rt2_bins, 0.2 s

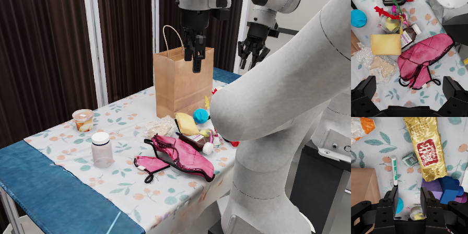R 378 -268 193, 0 37 -93, -100 1 1, 30. L 322 117 310, 2 0 -100, -84 53 -2, 85. Camera -241 750 616, 61 -62 -49, -71 -71 1

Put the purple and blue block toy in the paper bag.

0 142 127 92 157 128 128 164 122 88 119 129 126 83 0
